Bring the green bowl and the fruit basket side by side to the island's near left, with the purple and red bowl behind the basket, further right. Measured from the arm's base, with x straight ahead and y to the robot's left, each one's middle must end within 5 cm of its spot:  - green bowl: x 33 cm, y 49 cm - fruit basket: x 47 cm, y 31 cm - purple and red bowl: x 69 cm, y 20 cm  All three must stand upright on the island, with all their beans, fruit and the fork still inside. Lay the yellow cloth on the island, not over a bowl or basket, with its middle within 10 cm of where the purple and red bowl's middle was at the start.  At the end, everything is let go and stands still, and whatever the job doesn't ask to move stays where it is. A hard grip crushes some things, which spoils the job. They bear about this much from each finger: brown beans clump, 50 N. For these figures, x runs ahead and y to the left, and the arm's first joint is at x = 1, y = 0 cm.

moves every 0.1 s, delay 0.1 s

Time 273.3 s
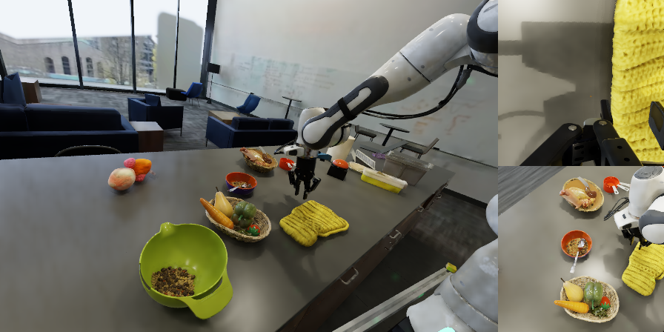C525 R577605418514598485567480428037e615460354

R506530490
R504521493
R502511494
R501503496
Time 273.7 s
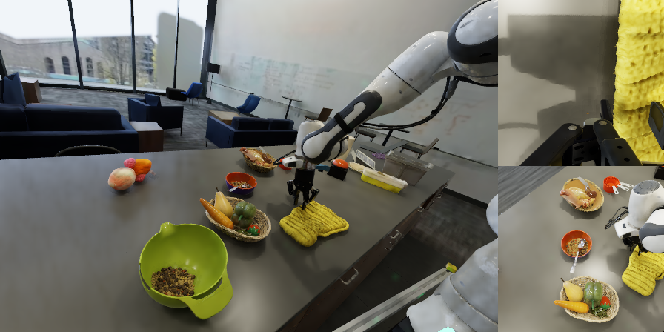C525 R578614416514598485567479429037e614464359

R501501496
R501500496
R501500496
R501500496
R501500496
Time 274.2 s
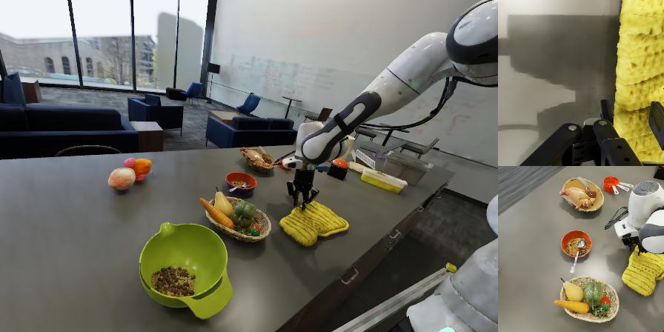C525 R578615416514598485567479429037e614465359

R502500496
R502500496
R502500496
R502499496
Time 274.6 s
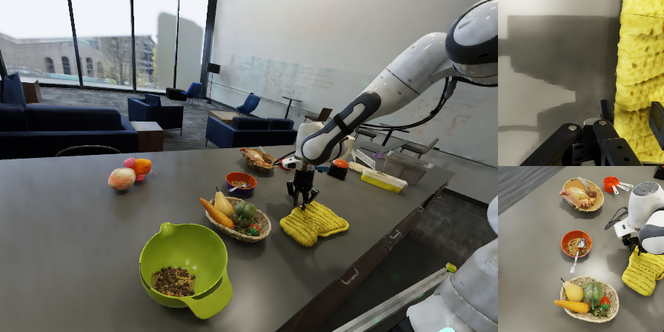C525 R578615416514598485567480429037e613465359

R502499497
R502499498
R501498499
hold
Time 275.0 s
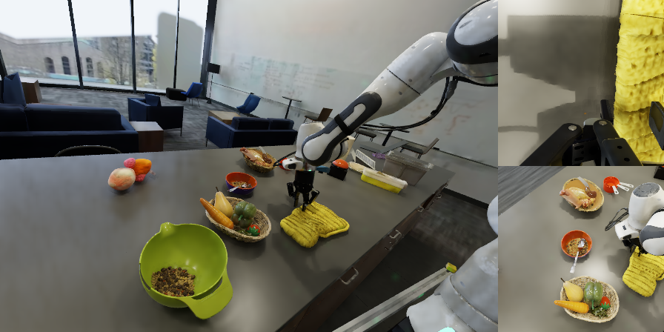C525 R578615415514598485567479429037e613464359

hold
hold
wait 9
R500500500499500500464
R500499500499500500464
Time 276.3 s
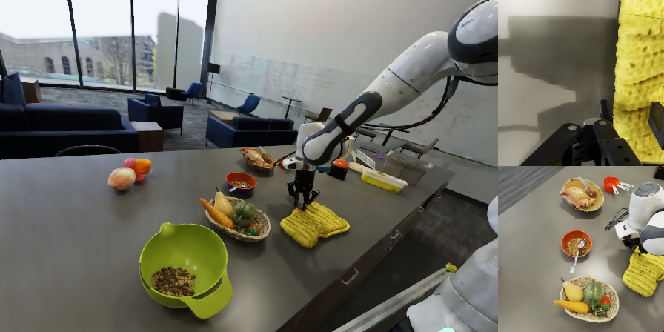C525 R579615415514598485567479429037e614464358

R500499500499500500464
R500501499499500500480
R500503498499500500492
R500503498499500500492
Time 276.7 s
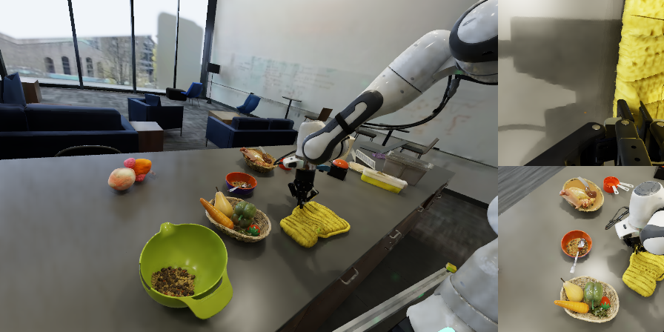C525 R579614416514598486567480429010e614464358

R499497500499500500492
R497491503
R495482507
R493473510
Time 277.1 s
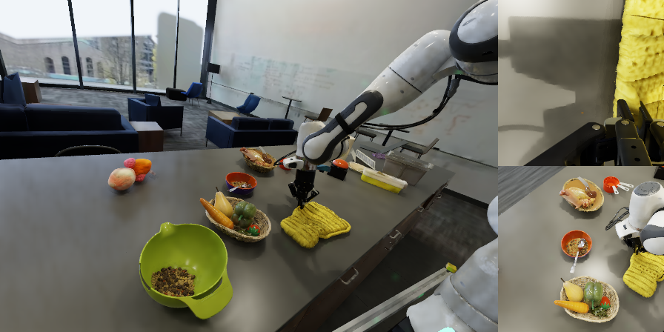C525 R579614415515598485567479429010e614463358

R492475510
R492480507
R494487504
R495492502
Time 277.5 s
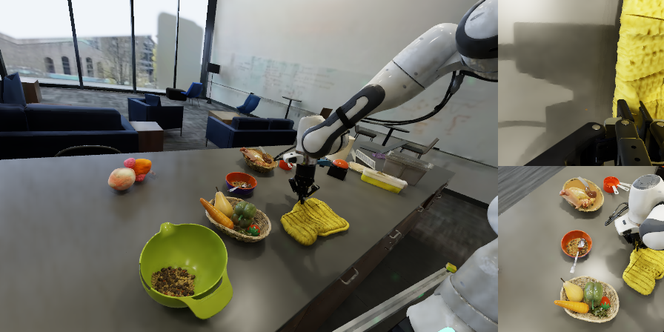C525 R579609418516598486567479428010e614462356

R495494501
R495495501
R497496502
R499497502
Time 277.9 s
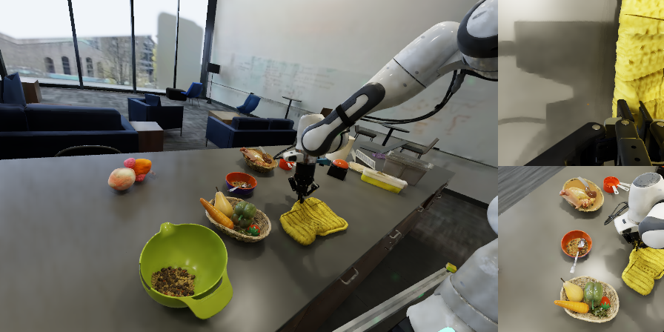C525 R577608418515598485567479429010e614462356

hold
hold
hold
hold
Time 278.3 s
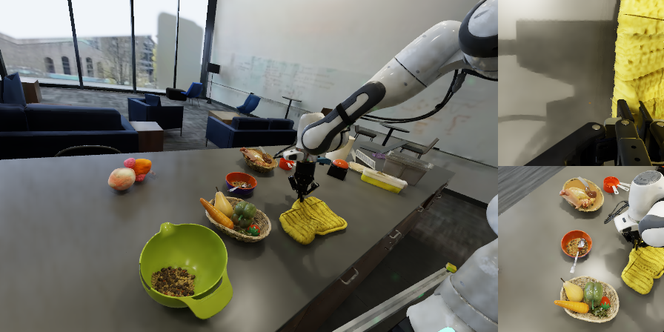C525 R577607418514598485567479429010e614461356

hold
R495501507501498502492
R491501515503495504492
R483501529505491507492
R477502541508489510492
R470504553510485513492
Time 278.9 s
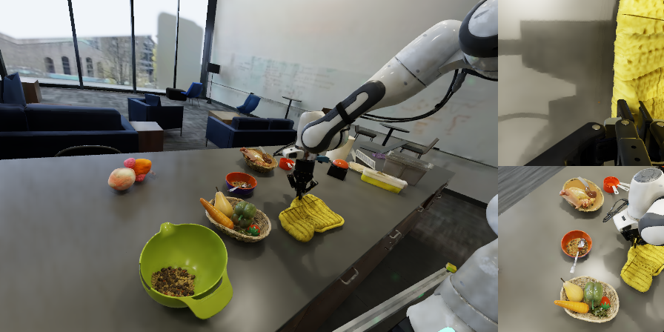C525 R575606422512599488572483433010e615462356

R465508562511483515492
R463514565511482516492
R462519566511482517491
R465525560510484515492
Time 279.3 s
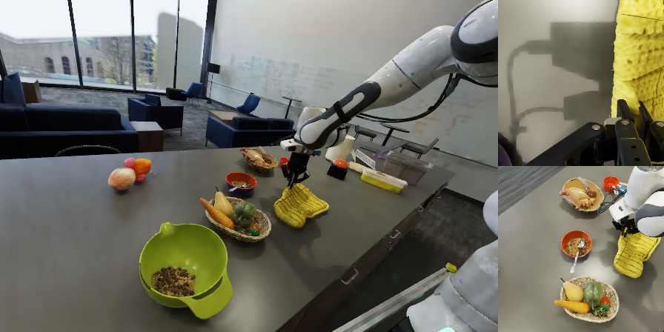C525 R567604438499600500584501445010e616465360

R468528553509486513492
R474528541506491509492
R478525532504494506492
R484519522502497503492
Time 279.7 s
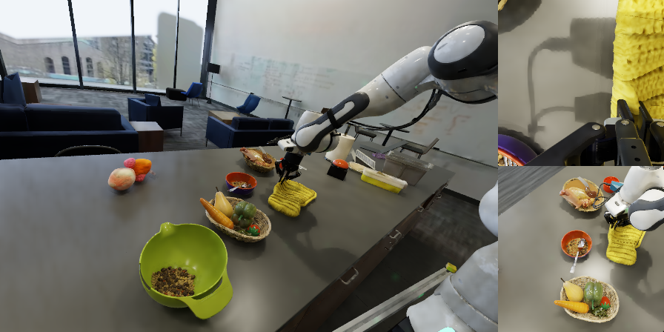C525 R560609451487599506589514457010e618473368

R488514514502498502492
R492511509
R494509505
R495509504
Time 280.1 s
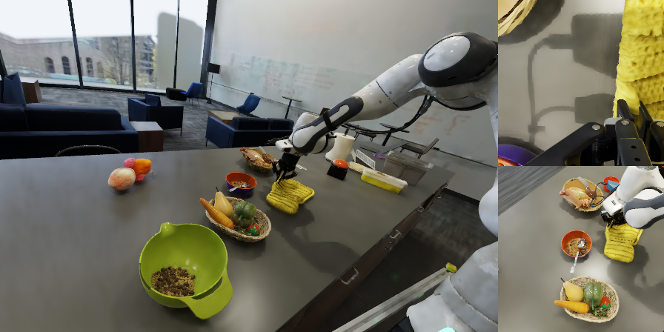C525 R558610455485599507589516458010e617477371

R495509503
R496509503
R497508503
R498506503
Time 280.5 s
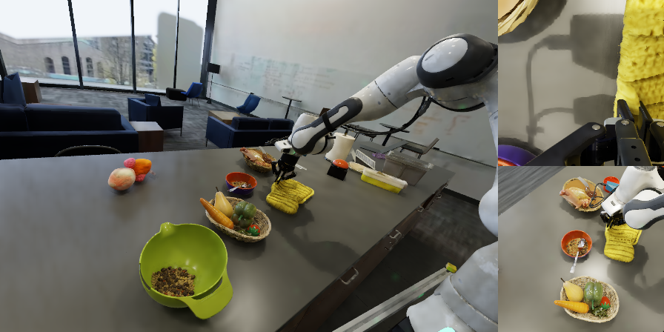C525 R557612455485599507590517460010e617478372

R499503502
hold
hold
hold
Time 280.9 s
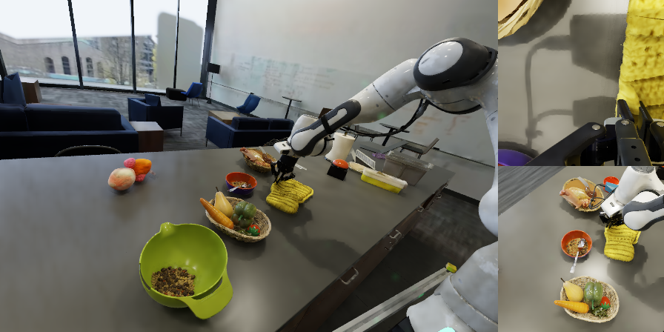C525 R557613456485599507590517460010e617479373

hold
hold
hold
hold
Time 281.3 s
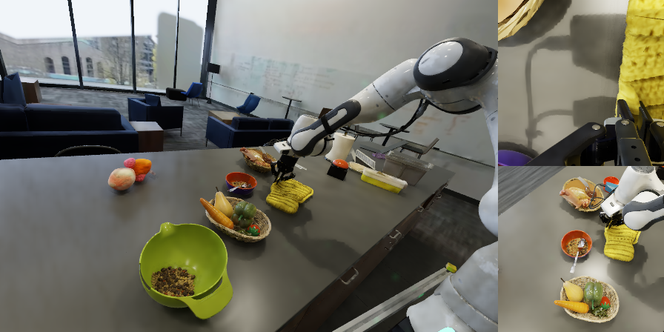C525 R557613456485599508590517460010e617479373

hold
hold
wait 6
R501499499500500500528
R501498499500500500528
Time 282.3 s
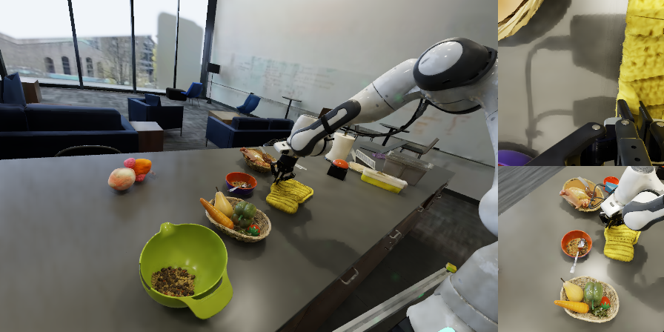C525 R557613456485599508590517459010e617479373

R501498499500500500528
R501498499500500500516
R503489498
R504481498
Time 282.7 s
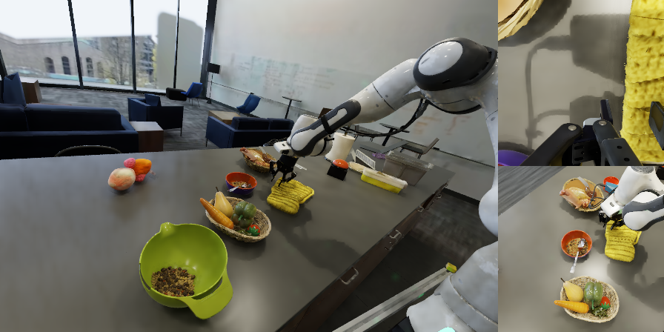C525 R557613456485598508590517459037e617479372

R507465495
R510453490
R517445475
R521441462497500500500
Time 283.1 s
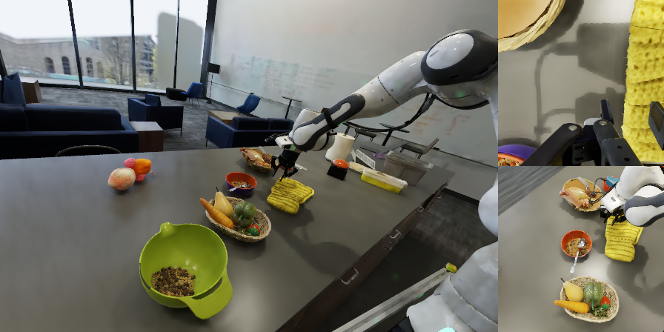C525 R557605458485598510590518460037e618474369

R524449451497499500500
R526457446497498500500
R523469450497498500500
R520477457497498500500
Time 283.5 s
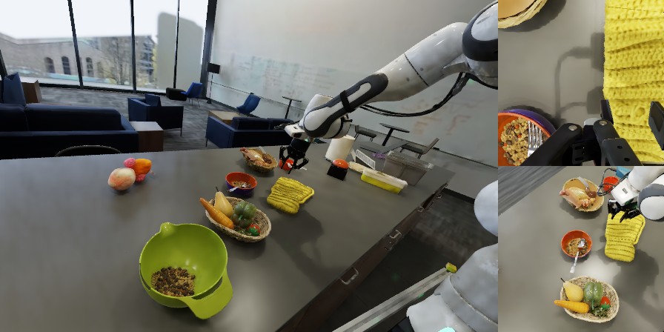C525 R562590448485598510589518458037e622462358

R513486470
R507493481
R503497489498498501500
R500499493498498502500
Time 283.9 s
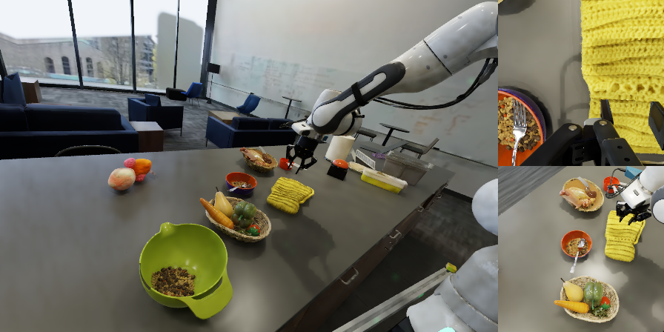C525 R567585441487599509589516458037e623456350

R499499495498498502500
R499499496498498502500
R499498497
R499499497
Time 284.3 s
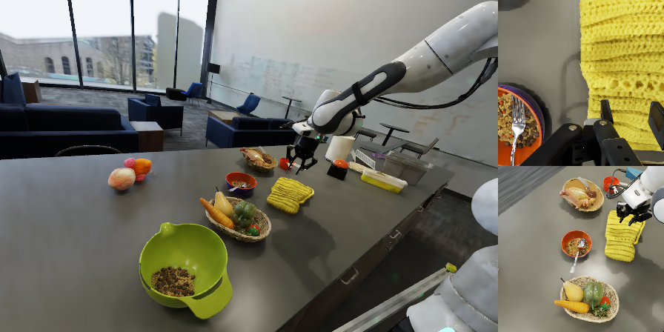C525 R566586440486599508589517458037e623456349

R500499498
hold
hold
hold
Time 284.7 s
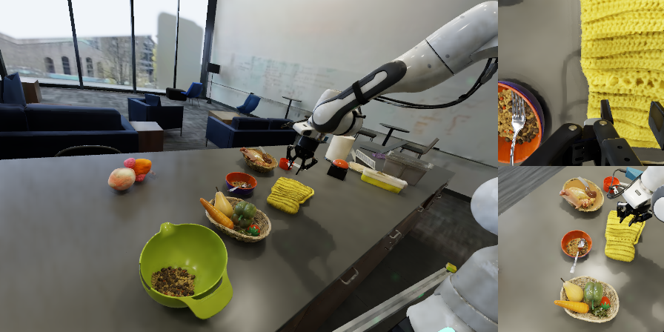C525 R566585439485599507590517459037e624456349

hold
hold
hold
hold
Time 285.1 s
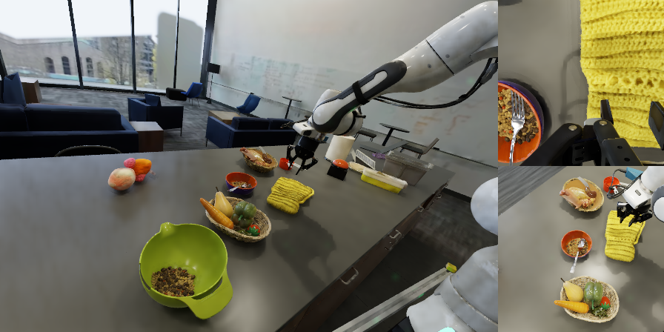C525 R566585439485599507590517459037e624456349

hold
hold
hold
hold
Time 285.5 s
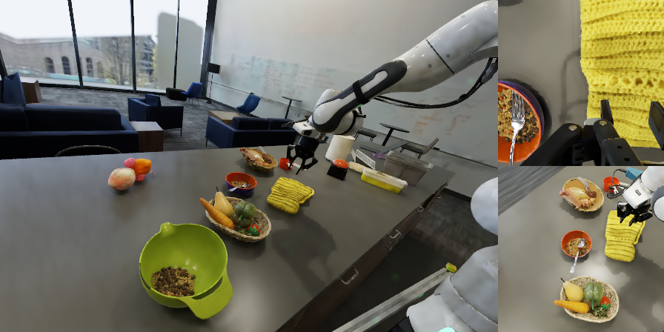C525 R566585439485599507590517459037e623455349

hold
hold
hold
hold
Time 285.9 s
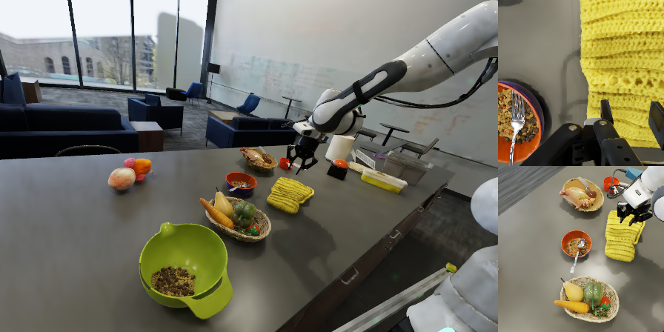C525 R566585439485599507590517459037e623455349

done
